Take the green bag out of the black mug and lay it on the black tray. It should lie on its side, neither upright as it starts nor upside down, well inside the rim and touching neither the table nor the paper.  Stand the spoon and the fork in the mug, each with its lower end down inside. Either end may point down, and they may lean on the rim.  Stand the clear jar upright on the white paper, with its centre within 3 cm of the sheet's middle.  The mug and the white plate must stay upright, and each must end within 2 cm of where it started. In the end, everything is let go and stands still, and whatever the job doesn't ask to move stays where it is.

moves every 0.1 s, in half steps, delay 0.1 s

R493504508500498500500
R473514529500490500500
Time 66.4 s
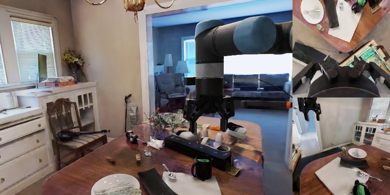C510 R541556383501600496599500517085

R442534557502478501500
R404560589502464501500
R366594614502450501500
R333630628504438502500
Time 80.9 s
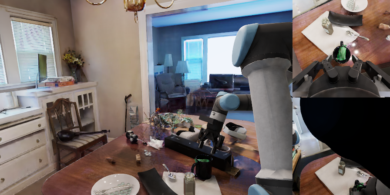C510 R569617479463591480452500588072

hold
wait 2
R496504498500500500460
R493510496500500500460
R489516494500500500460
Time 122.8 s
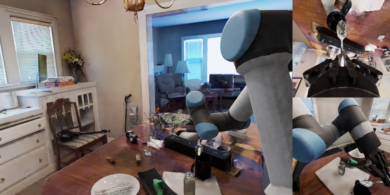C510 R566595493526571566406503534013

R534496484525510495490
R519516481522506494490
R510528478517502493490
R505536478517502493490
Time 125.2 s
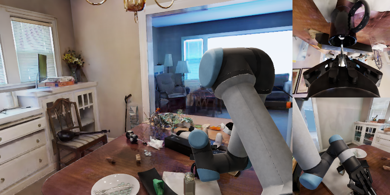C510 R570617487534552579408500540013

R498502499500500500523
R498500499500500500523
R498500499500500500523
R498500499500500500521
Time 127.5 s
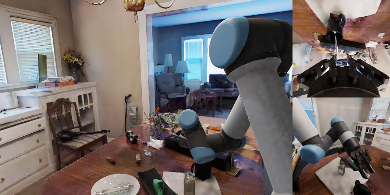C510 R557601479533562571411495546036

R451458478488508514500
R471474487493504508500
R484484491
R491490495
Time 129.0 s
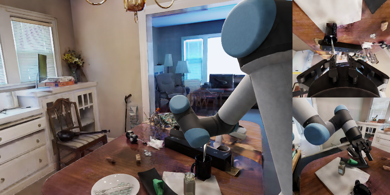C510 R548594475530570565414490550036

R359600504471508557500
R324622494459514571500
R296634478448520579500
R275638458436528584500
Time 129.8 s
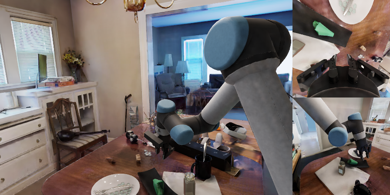C510 R509618472492593536434468568036

R304576403416548559500
R314562402414548554500
R336546407420546543500
R367532419430538533500
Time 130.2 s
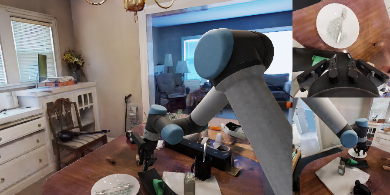C510 R486627461472596508455479587036

R404522439446528523500
R438516460463518514500
R466512475478510506500
R483510486487506502500
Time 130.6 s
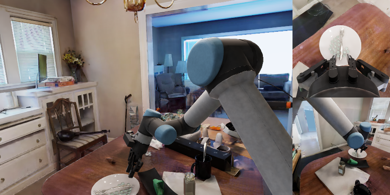C510 R473630454461591490468496595036

R493508492493504501500
R497508496
R499506497
R501506498
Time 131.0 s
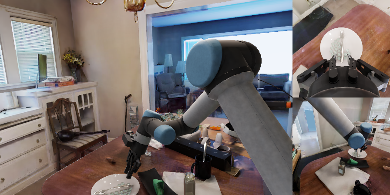C510 R471630453459591488470499595036

R501504498
hold
hold
hold
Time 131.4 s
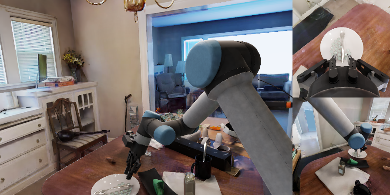C510 R471631452460591487471501596036

hold
R496508500
R491518500
R488528498
R485532499502502501500
R483536498
R480536498502504501500
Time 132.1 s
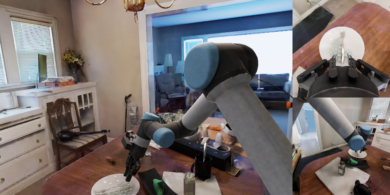C510 R470634452459591487471501596036

R480538498
R480538498
R485528499
R485528499501502498500
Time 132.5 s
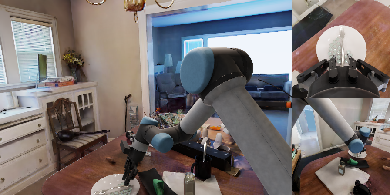C510 R468638452459590488472500596036

R487526500
R487522500
R488520501
R491516500
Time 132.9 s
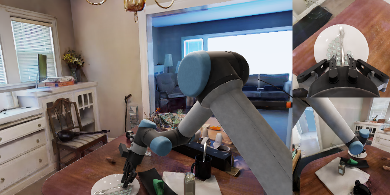C510 R466641451460591488473500596036

R493510501500502500464
R496506500500502500464
R497502501502502501464
hold
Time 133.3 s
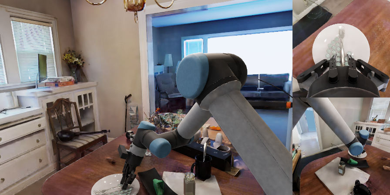C510 R466643451460591488473501596032

R497500501502500501472
R498502499500500500486
R499486497500500500486
R501470498500500500486
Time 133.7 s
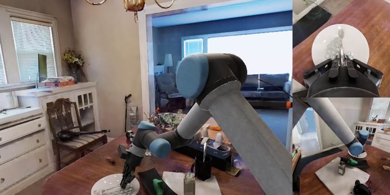C510 R465643452459591489474500596014

R501456498
R501444498
R500452500
R500464500
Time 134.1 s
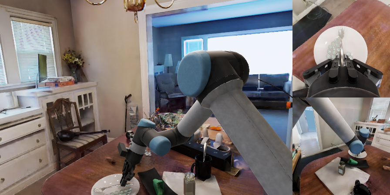C510 R465639451459591489474500597014

R500476500
R500484500
R500488500
R500490500
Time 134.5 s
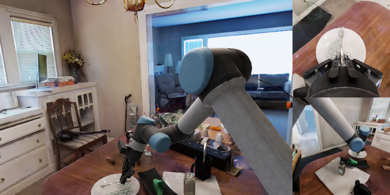C510 R465636451459591489474500597014

R502494501
hold
hold
hold
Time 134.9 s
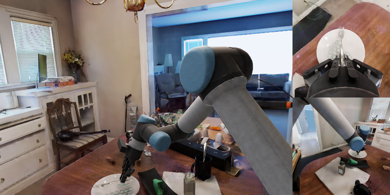C510 R465635451459591489474500597014

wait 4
R522488510503494495490
R545474518508490489490
R583450531516480479490
R612430540523474474490
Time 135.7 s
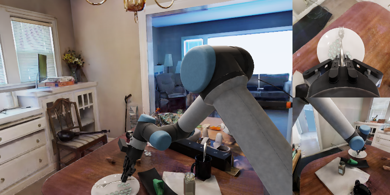C510 R467634452461592490472499596014

R637414549529468468490
R650404554531464464490
R620424542524472472490
R624422544525472470490
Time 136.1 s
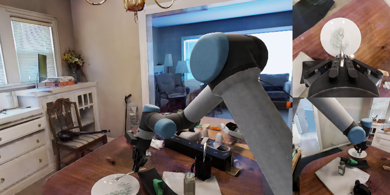C510 R482625458474596496460493591014

R628418544526470469490
R642410549530468466490
R655402554532464463490
R620422542525472470490
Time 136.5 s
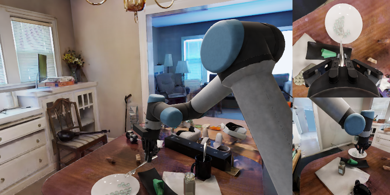C510 R498616463486599504447489584014

R624420544525472470490
R627418546526470469490
R641410551530468466490
R654402556532464463490
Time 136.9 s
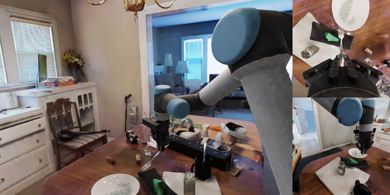C510 R513606469498599515436488576014

R622420543525472470490
R624418544525472470490
R627416546526472469490
R641408551530468466490
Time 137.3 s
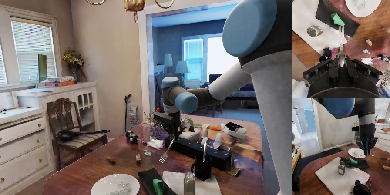C510 R529596475509596526425489565014

R651400557533466463490
R619420544525472470490
R619420544525472470490
R620420542525472470490
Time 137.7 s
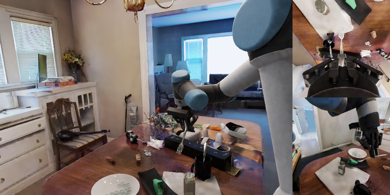C510 R546585481517590539415493553014

R612424540524474472490
R606428539522476476490
R579458527519482481490
R556488514514490487490
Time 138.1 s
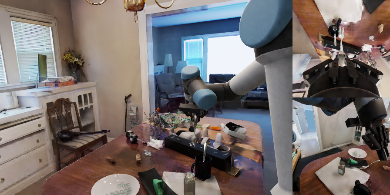C510 R559577486522584550410498543014

R534514505512494491490
R522530498510498494490
R515538497509498496490
R512544495509500496490
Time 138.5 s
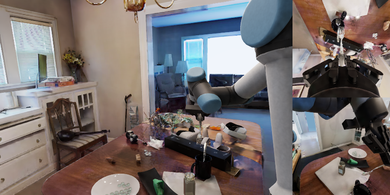C510 R564577487524580555408500539014

R510548494509500496490
R510550494509500496490
R510550494506500497490
R508550493506500497490
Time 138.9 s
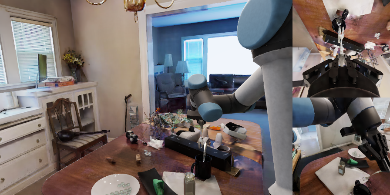C510 R565582486525577559408500539014

R508550493506500497490
R508550493506500497490
R508550493508500498490
R508550493508500498490
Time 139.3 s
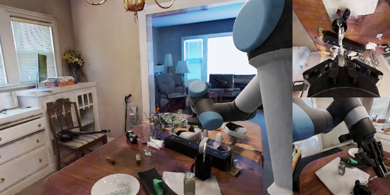C510 R567588485526575561408500539014

R508550493508500498490
R508552493506500497490
R508552493506500497490
R508552493506500497490
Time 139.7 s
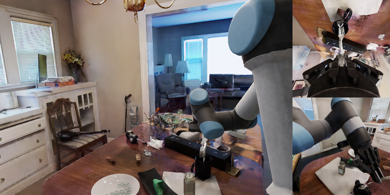C510 R567593485527573563408500539014

R506552494
R503552495
R501552494
R498552495
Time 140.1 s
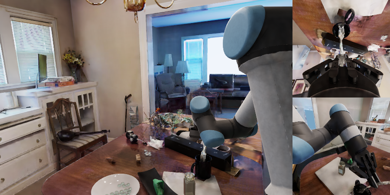C510 R568599484527571565408500539014

R497552494
R497552494
R495552493
R495552493
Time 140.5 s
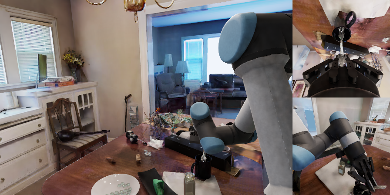C510 R568605483528571565408500539014

R494544494
R496534495
R496524495
R496514498
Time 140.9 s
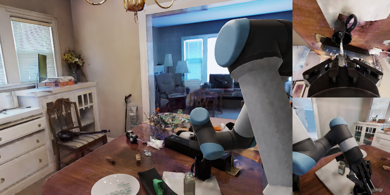C510 R568610483528571565408500539014

R496510498500500500522
R496506498500500500522
R496506498500500500522
R496504498500500500522
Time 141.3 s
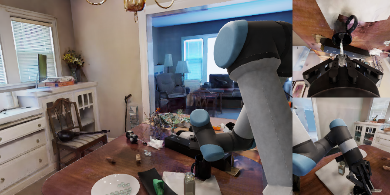C510 R568611482528571565408500539015

R496502498500500500519
R498502499500500500505
hold
hold
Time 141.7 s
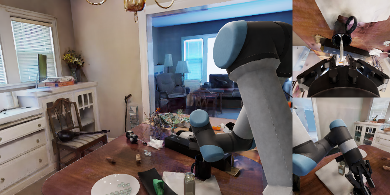C510 R568612482528571565408500539036

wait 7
R497478494
R494458485
R489432474
R485410465
R483406464
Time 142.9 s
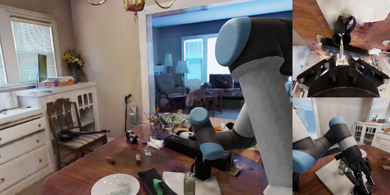C510 R567608481528571565408500539036

R483410464
R487432473
R492456482
R494474490
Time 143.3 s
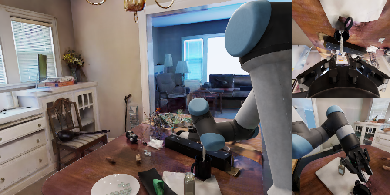C510 R565598477528571565408500539036

R497486494
R497492496
R498494499
R498496499
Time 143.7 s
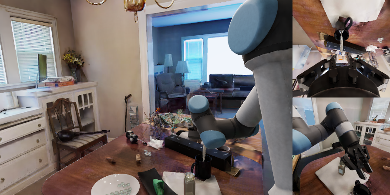C510 R565596476528571565408500539036

hold
hold
hold
hold
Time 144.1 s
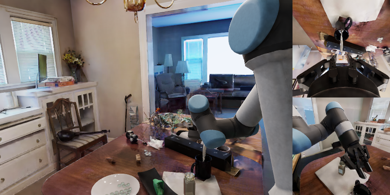C510 R565595476528571565408500539036

hold
hold
hold
hold
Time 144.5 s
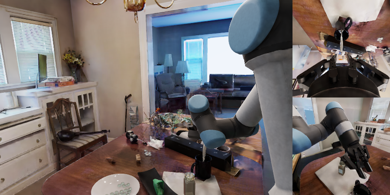C510 R565595476528571565408500539036

hold
hold
hold
hold
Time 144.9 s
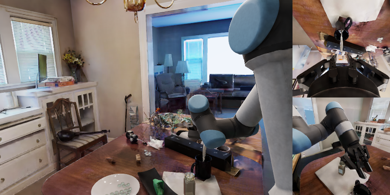C510 R565595476528571565408500539036

hold
hold
hold
hold
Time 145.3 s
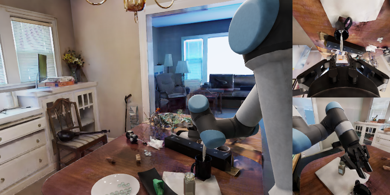C510 R565595476528571565408500539036

done
